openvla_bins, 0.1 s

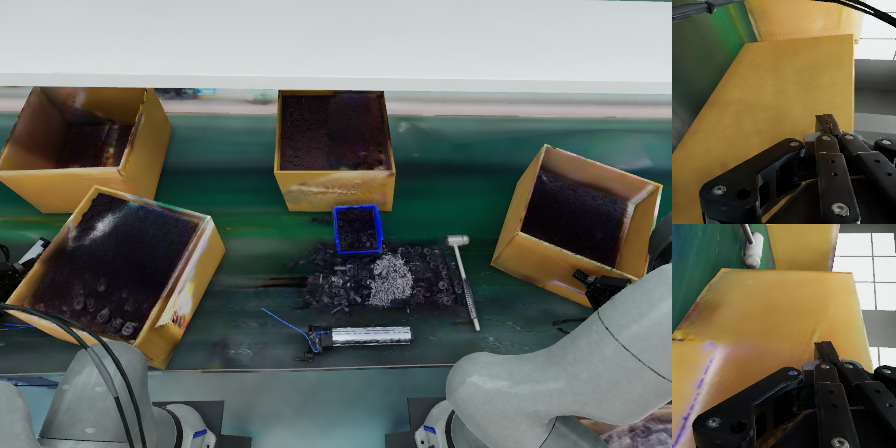R 566 119 886, -67 -58 47, -6 -59 -81, 0. L -671 89 841, 60 -52 61, 19 -64 -74, 0. Camera 942, 3 -50 -87

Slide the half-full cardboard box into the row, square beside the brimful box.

128 130 129 129 128 129 1 131 129 128 128 130 131 0
